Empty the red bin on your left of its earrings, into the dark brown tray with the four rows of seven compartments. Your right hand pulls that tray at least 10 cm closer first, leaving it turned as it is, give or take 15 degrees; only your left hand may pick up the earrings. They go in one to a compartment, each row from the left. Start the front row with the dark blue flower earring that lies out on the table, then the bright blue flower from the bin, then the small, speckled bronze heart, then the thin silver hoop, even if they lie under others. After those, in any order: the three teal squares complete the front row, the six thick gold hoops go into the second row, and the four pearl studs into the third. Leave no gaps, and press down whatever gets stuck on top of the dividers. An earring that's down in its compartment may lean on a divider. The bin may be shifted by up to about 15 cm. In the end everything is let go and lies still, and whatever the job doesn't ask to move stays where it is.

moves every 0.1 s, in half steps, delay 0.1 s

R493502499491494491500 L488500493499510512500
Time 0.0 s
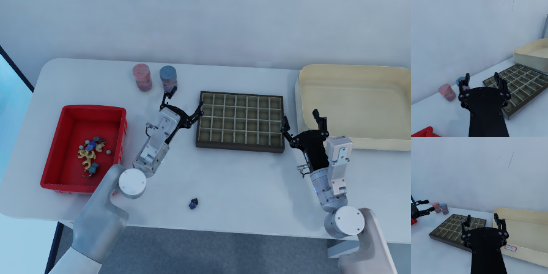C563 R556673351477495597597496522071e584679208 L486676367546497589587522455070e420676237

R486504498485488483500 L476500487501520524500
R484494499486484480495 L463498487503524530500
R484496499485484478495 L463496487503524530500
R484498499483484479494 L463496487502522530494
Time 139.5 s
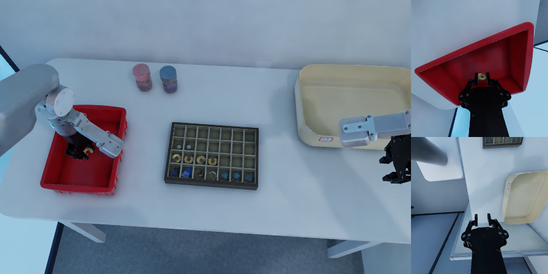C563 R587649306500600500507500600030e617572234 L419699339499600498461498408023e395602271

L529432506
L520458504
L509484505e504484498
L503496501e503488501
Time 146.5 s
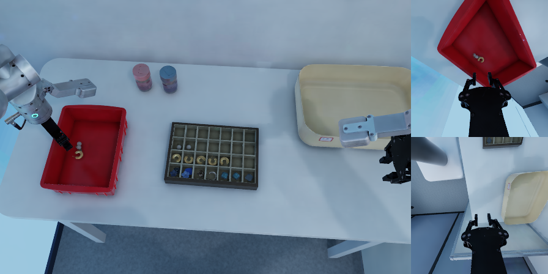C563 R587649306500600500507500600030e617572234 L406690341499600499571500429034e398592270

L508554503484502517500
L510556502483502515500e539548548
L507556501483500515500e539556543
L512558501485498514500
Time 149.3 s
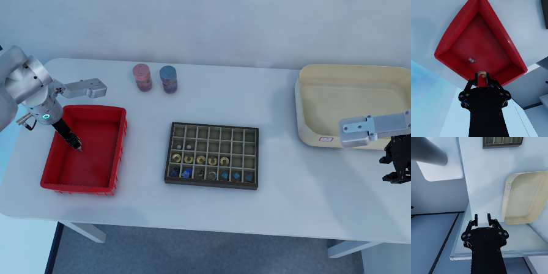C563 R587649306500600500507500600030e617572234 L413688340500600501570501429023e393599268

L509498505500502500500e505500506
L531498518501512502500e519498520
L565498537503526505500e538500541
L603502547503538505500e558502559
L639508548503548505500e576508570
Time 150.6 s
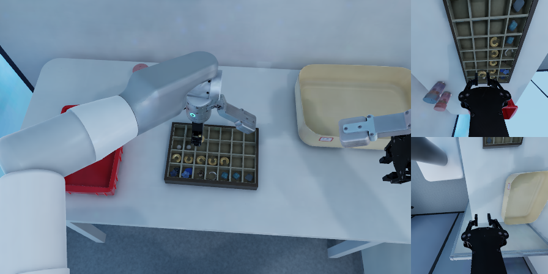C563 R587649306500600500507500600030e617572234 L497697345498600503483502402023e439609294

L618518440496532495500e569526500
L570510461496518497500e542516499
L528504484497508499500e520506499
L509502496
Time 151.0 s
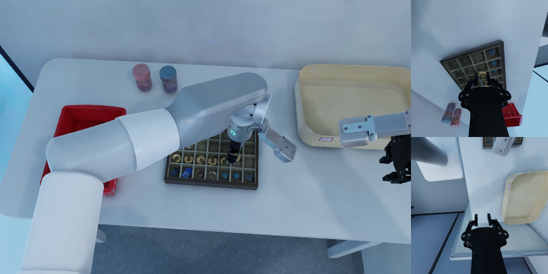C563 R587649306500600500507500600030e617572234 L517701335500600500464500407023e452613294

hold
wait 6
L500510500
L500518500
L499520498
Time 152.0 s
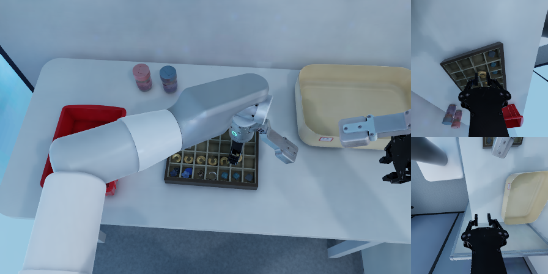C563 R587649306500600500507500600030e617572234 L518702335500600500463500407023e453614294

L499518498
L500514500e506494499
L500512500e509490500
L496504506503500501514
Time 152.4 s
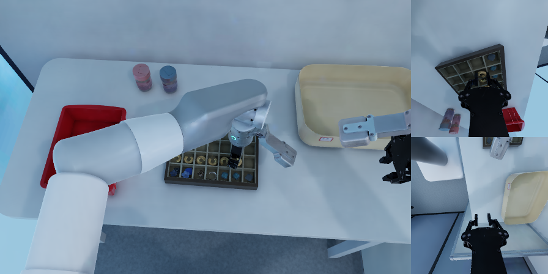C563 R587649306500600500507500600030e617572234 L518706334500600499463499407023e453615294

L498500505503500501511
L500498504500500500507
hold
L498480501
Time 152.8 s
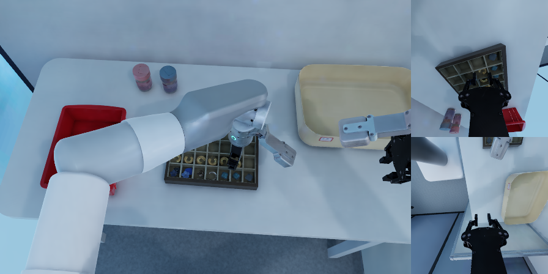C563 R587649306500600500507500600030e617572234 L518706335500600500463500407033e454614294

L497462499
L489440505e487446500
L479428508e479436499
L480450514
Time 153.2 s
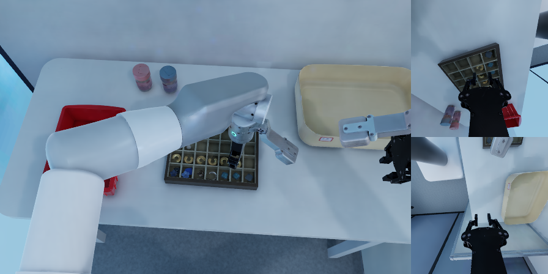C563 R587649306500600500507500600030e617572234 L517698334501600498463498407033e453609294

L491480509
hold
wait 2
L494498505e496498500
L481496516502502499500e487496500
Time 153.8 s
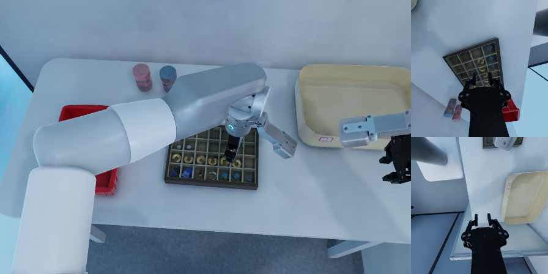C563 R587649306500600500507500600030e617572234 L515694335500600499463500407033e451605294

L461494535506506499500e473494500
L441492551508508498500e460492500
L421490561508510498500e449492496
L401488566508512498500e439492494
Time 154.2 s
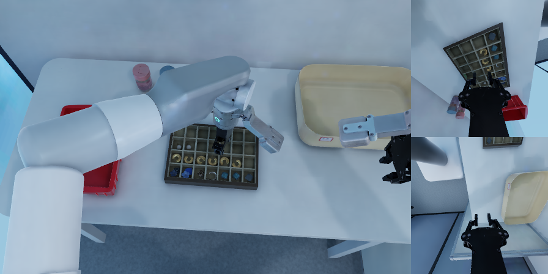C563 R587649306500600500507500600030e617572234 L507693342501600503457503410033e445604294

L384486568508514498500e430490490
L369486564509514500500e424490486
L355484558507516501500e421490481
L346486544505518502500e419490475
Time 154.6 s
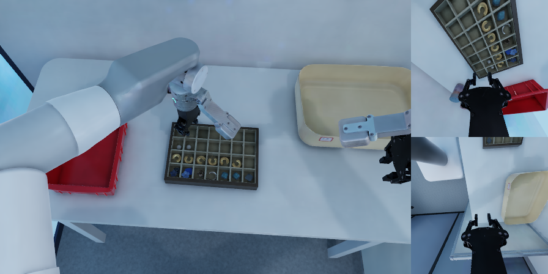C563 R587649306500600500507500600030e617572234 L484691354503600507446508416033e431602292

L338488533504516503500e418492469
L336488516502516504500e420494464
L338490501500516504500e423494460
L344494487497516504500e428496457
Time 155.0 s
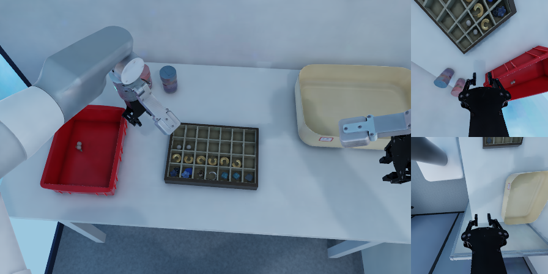C563 R587649306500600500507500600030e617572234 L452689358501600508433507426033e416601286

L354498475495514503500e434500456
L364498468494512501500e440500456
L378500464494512501500e446500457
L395500462495510503500e455502462
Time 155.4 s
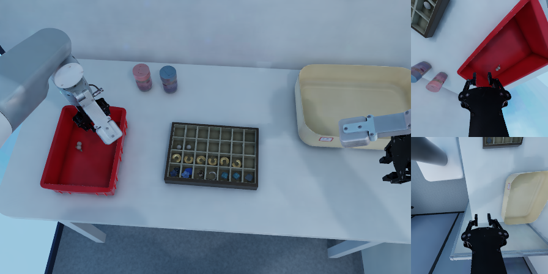C563 R587649306500600500507500600030e617572234 L425689353501600504424503435033e403600277

L419502466496508500500e464502467
L442500473497506499500e474502475
L465500484e486500485
L487498495e495500494
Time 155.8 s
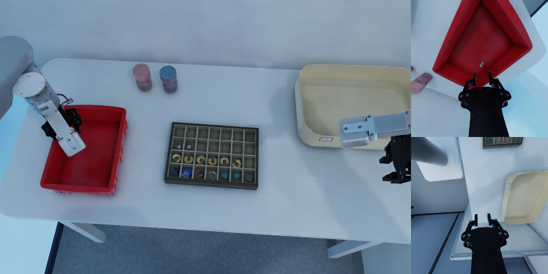C563 R587649306500600500507500600030e617572234 L410689346500600501420500439033e397601272

hold
hold
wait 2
L500520500495500504495
L501542502493500508495
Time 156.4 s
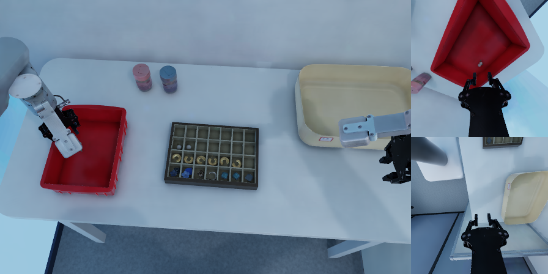C563 R587649306500600500507500600030e617572234 L408690346500600501420500439033e397601272

L504556500491500509492
L503556501491500509492
L503556501492500511493
L503556501492500511500
